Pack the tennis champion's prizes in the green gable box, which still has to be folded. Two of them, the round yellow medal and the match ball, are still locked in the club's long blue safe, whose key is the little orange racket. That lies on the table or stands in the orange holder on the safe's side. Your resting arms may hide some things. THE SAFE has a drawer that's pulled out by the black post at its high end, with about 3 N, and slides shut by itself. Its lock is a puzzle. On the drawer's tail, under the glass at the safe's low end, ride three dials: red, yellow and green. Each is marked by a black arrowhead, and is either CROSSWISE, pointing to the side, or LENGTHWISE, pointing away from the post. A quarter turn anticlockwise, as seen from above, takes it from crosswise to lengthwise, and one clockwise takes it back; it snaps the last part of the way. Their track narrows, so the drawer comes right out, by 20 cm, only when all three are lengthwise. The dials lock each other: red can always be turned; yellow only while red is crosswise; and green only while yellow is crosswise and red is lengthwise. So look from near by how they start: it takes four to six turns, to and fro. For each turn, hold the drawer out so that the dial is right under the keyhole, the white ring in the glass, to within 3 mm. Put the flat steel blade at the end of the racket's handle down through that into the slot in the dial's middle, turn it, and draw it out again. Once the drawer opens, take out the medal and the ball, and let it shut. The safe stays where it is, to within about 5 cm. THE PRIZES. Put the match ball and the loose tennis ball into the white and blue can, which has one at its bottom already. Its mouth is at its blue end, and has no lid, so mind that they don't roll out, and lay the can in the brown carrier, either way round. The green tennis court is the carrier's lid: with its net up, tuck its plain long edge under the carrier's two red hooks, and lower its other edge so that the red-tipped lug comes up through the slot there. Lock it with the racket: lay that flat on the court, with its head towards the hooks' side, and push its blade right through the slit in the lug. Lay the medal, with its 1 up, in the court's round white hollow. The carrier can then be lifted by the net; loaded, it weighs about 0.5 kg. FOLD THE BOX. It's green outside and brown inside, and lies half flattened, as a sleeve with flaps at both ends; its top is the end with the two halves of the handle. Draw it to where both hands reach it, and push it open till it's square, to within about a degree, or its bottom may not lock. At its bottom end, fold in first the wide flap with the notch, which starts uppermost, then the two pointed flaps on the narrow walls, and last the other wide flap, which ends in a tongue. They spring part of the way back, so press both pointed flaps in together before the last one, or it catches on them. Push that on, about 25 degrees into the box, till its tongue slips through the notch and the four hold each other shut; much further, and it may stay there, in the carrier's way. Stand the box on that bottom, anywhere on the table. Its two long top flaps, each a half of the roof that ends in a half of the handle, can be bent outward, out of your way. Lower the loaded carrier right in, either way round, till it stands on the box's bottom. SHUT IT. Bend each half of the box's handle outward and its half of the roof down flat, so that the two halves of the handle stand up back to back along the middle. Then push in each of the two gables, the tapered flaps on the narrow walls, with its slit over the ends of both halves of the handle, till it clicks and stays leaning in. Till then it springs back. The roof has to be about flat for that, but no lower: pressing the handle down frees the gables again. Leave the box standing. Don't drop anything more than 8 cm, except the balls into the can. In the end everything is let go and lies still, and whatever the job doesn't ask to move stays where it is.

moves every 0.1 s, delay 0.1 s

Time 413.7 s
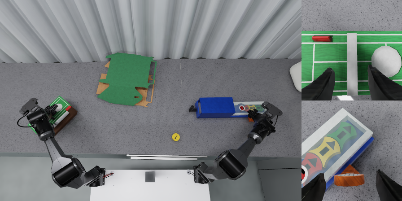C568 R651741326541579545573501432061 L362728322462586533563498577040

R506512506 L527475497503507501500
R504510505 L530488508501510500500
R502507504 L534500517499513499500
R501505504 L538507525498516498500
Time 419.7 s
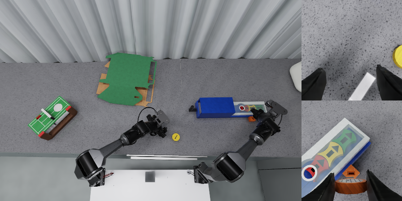C568 R649731324541579546573502431036 L516748315545583532558500419061

L521502471500510499500
L516502474499508499500
R500502500 L513502477499507499500
R500502500 L512502477499507499500
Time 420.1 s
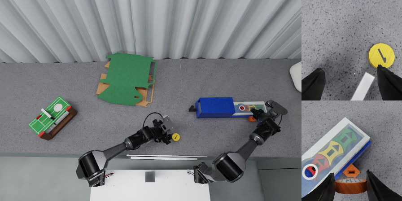C568 R649731324541579545573502432036 L523749307548583529550501413062

R501502499 L511502478499507500500
R501502499 L509501481499506500500
R501502499 L507500484499504500500
R501502499 L506499485499504499500
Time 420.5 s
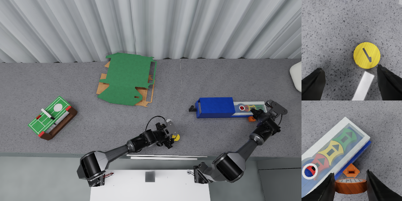C568 R649731324541579545573501432036 L526751302549583526545502411062

R501502499 L506498486499503499500
R501502499 L505499487499503499500
R500502499 L505499487499504499500
R500502499 L503499490499503500500
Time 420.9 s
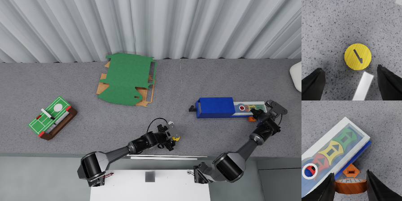C568 R649731324541579545573501432036 L528751300551582525542502409062

R500502500 L502499492
R500502499 L501498492
R500502499 L500497493
R500502500 L500496494
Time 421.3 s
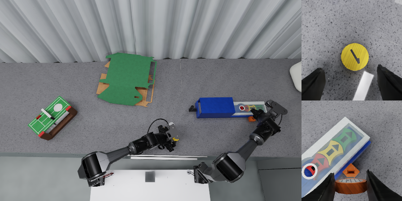C568 R649731324541579545573501432036 L528752299551583525541502409062

R500502500 L500496494
R500502500 L500496494
R500502500 L500496494
L500496494
R500502500 L500496495
L500497495
L499497497
L499496498
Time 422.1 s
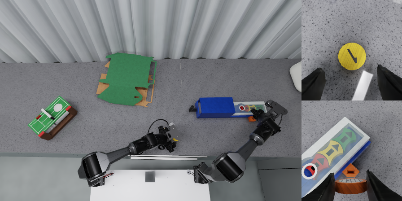C568 R649731324541579545573501432036 L529752298551583524540502408062

L499497498
L499497498
L499496498
L499496498
L499496498
L499496498
L499497498
L499496499
L500497499
L500498499
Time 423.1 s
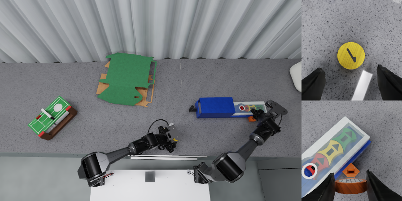C568 R649731324541579545573501432036 L529752298551583523540501408062

L500498500
L500498500
L500498500
L500498500
L500498500
L500498500
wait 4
R500500500500500500504 L507510503
L514521506
L518528507
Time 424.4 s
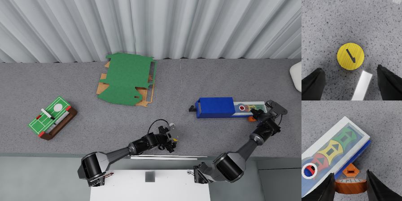C568 R649731324541579545573501432036 L529752298551583523540501408062

L519530507
L516523506
L513516505
L509508503
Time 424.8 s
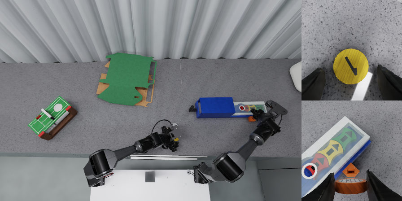C568 R649731324541579545573501432036 L533761300550584523540501408062

L506503502
L505501501500500498494
L504501501500500498494
L504501501500500498488
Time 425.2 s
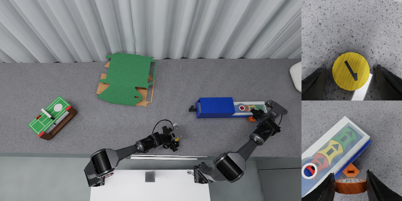C568 R649731324541579545573501432036 L535762300550583523540501408059

L503502502501500498488
L502502502501500499488
L502503502501499499488
L501503501500499500488
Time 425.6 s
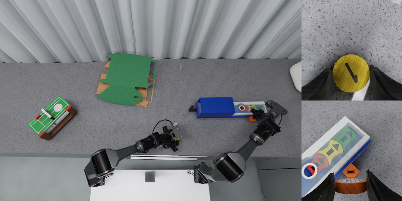C568 R649731324541579545573501432036 L535761300552583523540500408043

L501503501500499500488
L501503501500500500494
L501503501500500500494
R491495508499496497500 L496490507501498500494
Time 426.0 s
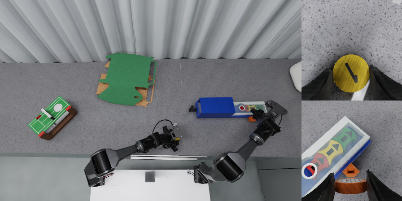C568 R649731324541579545573501432036 L535761300552583523540500408043

R481490517497491494500 L490477512500496500504
R475486522497488493500 L487470515500495500500
R472482522497487491500 L481473526500491500500
R472478520497487490500 L476483534500488500500
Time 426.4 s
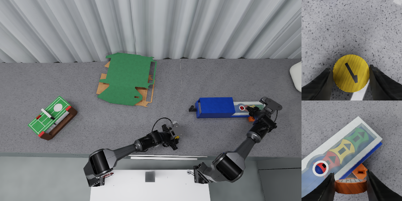C568 R643731329539579547579498439036 L533755302551583524542500409043

R473476519497487489500 L472491539500486501500
R481479512498491491500 L478496530501490501500
R479479511499491491500 L478496529501490501500
R476478512499490490500 L475495532500489501500
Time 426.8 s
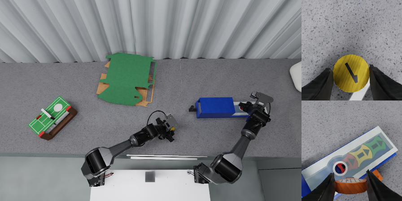C568 R635726335539577550586490450036 L526752312547583530553500415043

R472476514498488489500 L471495535500487501500
R479480511499491491500 L476496529500489501500
R479479509499491491500 L475495528501489501500
R477477509500490490500 L472494529501488501500
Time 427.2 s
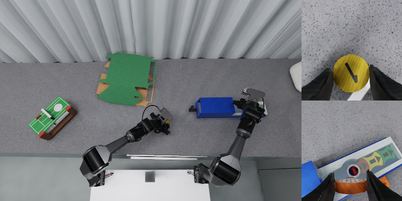C568 R627723339538575554590483460036 L519751321543584534563500422043

R472474510500488489500 L468493532501487501500
R479478507500491490500 L474495527500489501500
R478478505501491490500 L472495526500489501500
R475477504502490489500 L469495527501488501500
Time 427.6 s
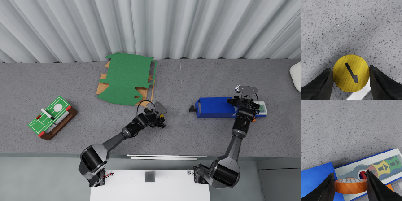C568 R619718342537573558593477471036 L511749329538584539572500431043

R471475504502489488500 L464495529501486501500
R478481503501492490500 L471496524501489501500
R478483503501492490500 L469497522500489501500
R476484503502491490500 L465497523500488502500
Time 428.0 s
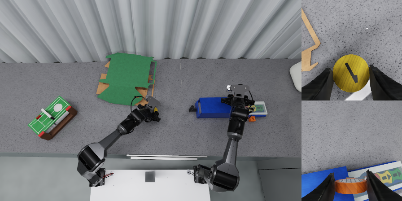C568 R610712344536568564593469481036 L502747336533584543580500440043

R471482503502489489500 L460496526500486502500
R479485502502492491500 L468497521500489502500
R479485502503492490500 L467496520501489502500
R476485503504491489500 L464496520501488502500
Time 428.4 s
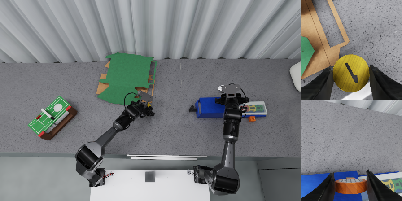C568 R600709345533565568592463491036 L492746342527585546587500450043

R471483504504489488500 L458495522501486502500
R479484504504492490500 L465497518500489502500
R480485503505492491500 L464497517500488502500
R477486503505491490500 L461496517500487502500
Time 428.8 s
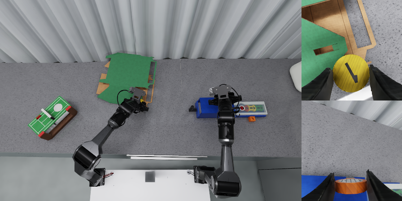C568 R591706345530561573590456500036 L482745348521585549592500462043

R472485504505489489500 L456495519501485502500
R479487504505492490500 L464496515501489502500
R479487503505492490500 L463497513501489502500
R476488503506491490500 L459496513500487502500
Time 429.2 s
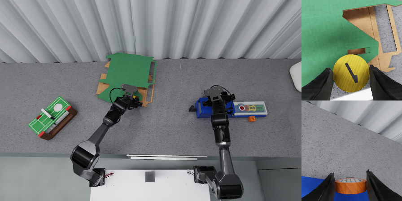C568 R582704345526557578586450508036 L471743352514584552597500474043

R471487503506489489500 L453496514500485502500
R479488503506492491500 L462498511500488503500
R479489502506492490500 L461497509500488503500
R476489502506491490500 L457496509500487503500
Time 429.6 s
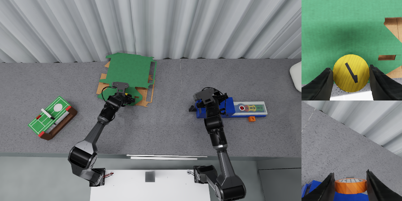C568 R573703345520552583581444515036 L460741355507585553599500487043

R471489501507489489500 L452495509500485503500
R479490502506491491500 L460497508500488503500
R479491501507491491500 L460497506500488503500
R477492500507491490500 L456497505500487503500
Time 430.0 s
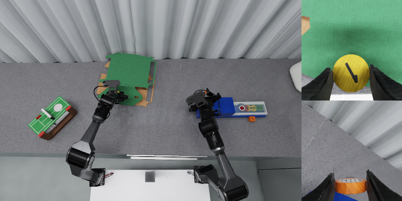C568 R565702345514548587576438522036 L449740357500585553600500500043

R471492498507489490500 L450496504500485503500
R479492499507492491500 L460497503500488503500
R479493497507491492500 L460497502500488503500
R477493495507490492500 L456496500500486504500
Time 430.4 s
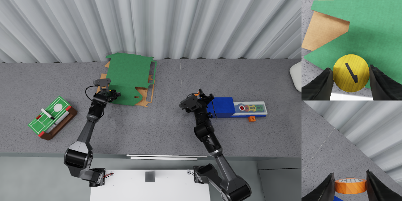C568 R556702343506543590569433527036 L438738358493585553599500513043

R472494493507488492500 L450496499500484504500
R479494496507491493500 L458497499499487504500
R479495494507491493500 L458497498499487504500
R477495492507490493500 L455496496499486504500
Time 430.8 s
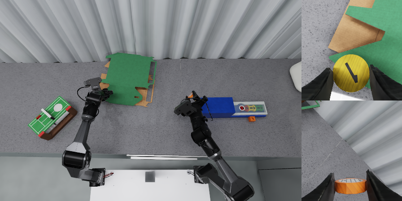C568 R548703341497539592563430532036 L426736358485584552596500527043

R473496490507488492500 L449496494499484504500
R480495493507491493500 L457497494499487504500
R480496492507491494500 L458497492499487504500
R478497489507490494500 L455497491499486504500
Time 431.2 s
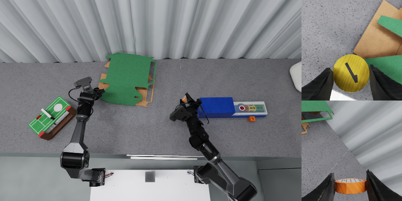C568 R540703337487536593557426536036 L415734356478584549592500540043

R474498487507489493500 L450496489499484504500
R481497491506492494500 L459498491499487504500
R482498490506491494500 L459497488499487504500
R480499487506490494500 L456497486498486504500
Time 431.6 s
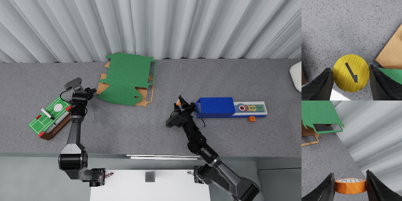C568 R532704332476532592550423540036 L404732354471584547585500552043

R476500484507488493500 L451496483498484504500
R482499490506492494500 L460498486498487504500
R491498496505496495500 L460498484498486504500
R498496501504500496500 L457497481498485505500
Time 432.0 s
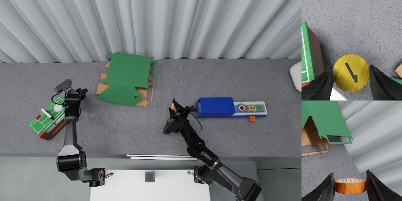C568 R526705327466530589543421543036 L393731350465584543577500563043

R501496502504501496500 L453496478498483505500
R502496503503501496500 L462497482498487505500
R502497502503501497500 L464497482498487504500
R500497502503500498500 L465498481498487503500
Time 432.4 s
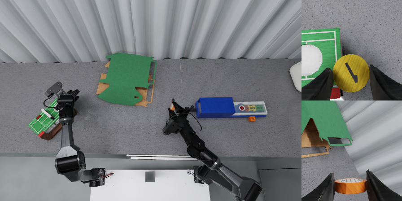C568 R525705327465529589543420543036 L383729345459583538568500574043

R499497501 L466498481498487503500
R500497501 L468498481498488503500
R501497502502501498500 L474499484498490503500
R501497502 L478503487497492503500
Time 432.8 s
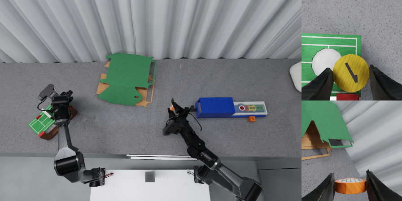C568 R524705326464529589543421543036 L376727341456583535559498581043

R500497501502500498500 L480507489497493503500
R500497501 L481509490497493503500
R500497501 L482511490497494503500
R500498501502500498500 L483512490497494503500
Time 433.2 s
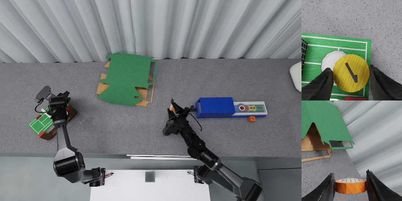C568 R524704326463528588544422544036 L373727339455583533554497584043

R500498501 L483511491497495503500
R500498501 L484510492497495503500
R500498502 L485508494497496504500
R501499502 L487507495497497504500
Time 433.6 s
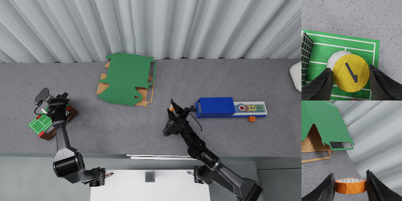C568 R524704326462528588544422544036 L372729337454583531551496586043

R501499503501501498500 L488506496497498504500
R501499503501501498500 L489506495496498504500
R501498503502501497500 L489506495496498504500
R502498503502501497500 L489506495496498504500
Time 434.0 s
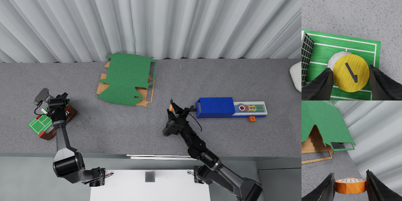C568 R523704325461528588545423545036 L371730337454583531550496586043

R502498503502502497500 L489506495496498504500
R502498503502502496500 L489506495496498504500
R502498503502502497500 L490506495496498504500
R503498504503502496500 L492505496497499503500
R503498504502502496500 L494505498
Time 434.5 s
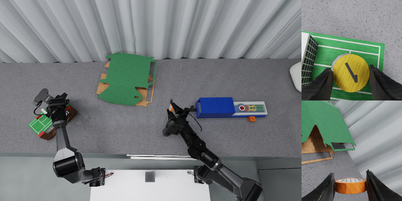C568 R523704325461528587545423545036 L370730337452582530550498587043

R503498504502502496500 L495505499
R503498504503502496500 L496504499
R502498503502502497500 L496504499
R502498503502502497500 L496504499
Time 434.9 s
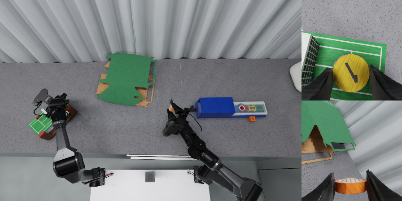C568 R523704325461528587545423545036 L370730336451582529549498587043

R503498504502502496500 L496504499
R503498504502502496500 L497504499
R503498504503502496500 L497504499
R502498503502502497500 L497503500
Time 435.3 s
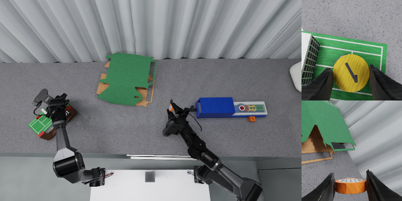C568 R523704325461529587545423545036 L370730336451582529549498587043

R502498503502502497500 L497503500
R503498504502502496500 L497503500
R503498504502502496500 L497503500
R503498504503502496500 L497503500
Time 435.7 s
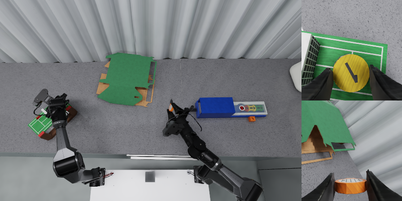C568 R523704325461529587545423545036 L369730336451582529549499587043

R502497504502502497500 L497503500
R502498503502502497500 L498503500
R502498503502502497500 L499502500
R502498504502502497500
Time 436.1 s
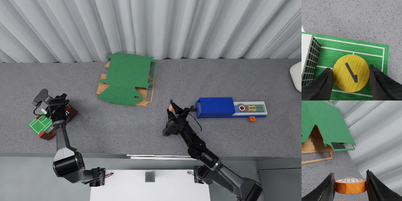C568 R523704325461529587545423545036 L369730336451582529549499587043

R503498504502502497500
R503497504503502496500
R502498503503502496500 L499506500
R502498503502502497500 L499509501
R503498504502502497500 L499511501
R503498504502502496500 L498510501
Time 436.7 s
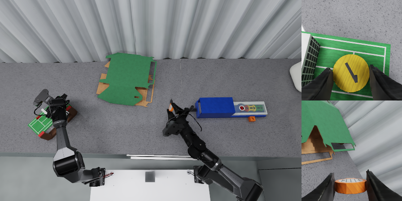C568 R523704325461528588545423545036 L369733336451582528550500587043

R503498504502502496500 L499507501
R503498504502502496500 L499506501
R503498504502502496500 L500507500
R503498504502502497500 L500508500
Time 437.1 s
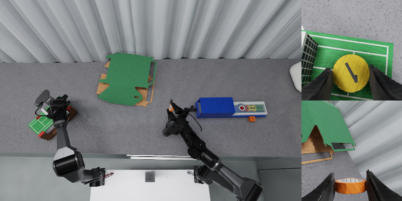C568 R523704325461528587545423545036 L368735337451582528550500587043

R503497504502502497500 L500506500
R503498504502502497500 L500502500
R503498504502502497500
R503497504502502497500
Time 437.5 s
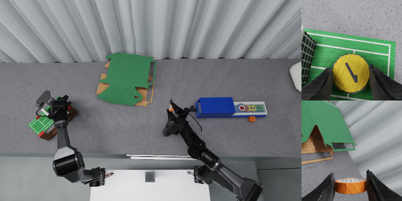C568 R523704325461529587545423545036 L368736337451582528550500587043

R503497504503502497500
R503498504503502497500
R503498504502502497500
R502498504502502496500
R502497504503502496500
R503497504503502496500
R503498504502502496500
R503497504502502496500
R502497504503502496500
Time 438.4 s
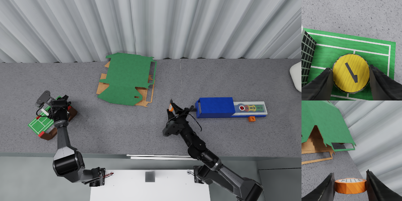C568 R523705325461529587545423545036 L368736337450582528549500587043

R503497504503502497500 L500501500500500500514
R503497504502502497500 L500500500500500500513
R502498504502502496500 L505482498502501500507
R502497504503502496500 L510464495504502501500
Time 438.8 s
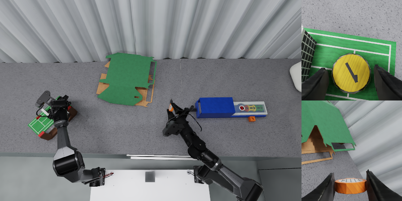C568 R523705325461528587545423545036 L368736337450582528549500587054

R503497504502502497500 L523456500506504499500
R503498504502502497500 L535456506508506496500
R503497504503502496500 L544472514508508492500
R502497504503502496500 L546487519507509490500
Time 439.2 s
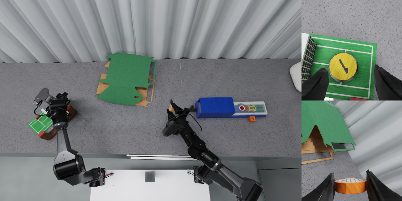C568 R523705325461529587545423545036 L374725338452580535552494585054

R502497504502502497500 L546495521506509489500
R503497504502502497500 L535497516504507492500
R503497504503502496500 L535497516505506491500
R502497504503502496500 L539497517505507490500
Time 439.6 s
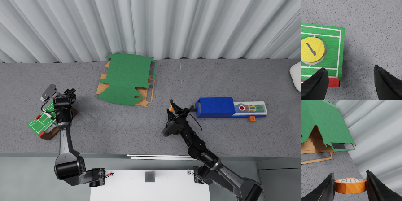C568 R523705325461528587545423545036 L386723343462582543558484580054

R502497504502502497500 L545497520505508488500
R503497504502502497500 L537497517505506491500
R503497504502502496500 L538497516505506490500
R502497504503502496500 L542496516505507489500
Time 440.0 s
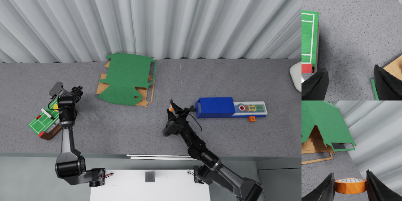C568 R523705325461528587545423545036 L396722347472583548561476576054

R503497504503502496500 L549495519506508488500
R503497504502502497500 L540495516505507490500
R503497504502502497500 L541493515505507489500
R502497504503502496500 L544492514505507488500
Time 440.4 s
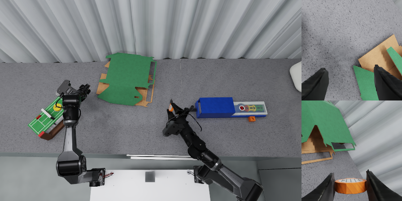C568 R523705325461529587545423545036 L407723351482584552563469571054

R503497504503502496500 L551491514506508486500
R503497504502502497500 L542492511505507489500
R503497504502502497500 L543491510505507488495
R502497504503502496500 L547489510505508487495
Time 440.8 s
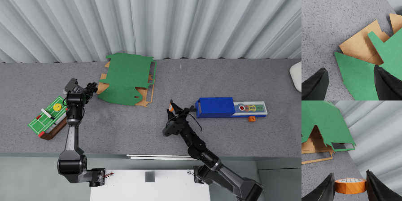C568 R523705325461529587545423545036 L418722353493584555564462567054

R502497504503502496500 L553487510505508486500
R503497504502502497500 L544488509505507488500
R503497504502502497500 L544488507505507487500
R502497504503502496500 L548487505504507486500
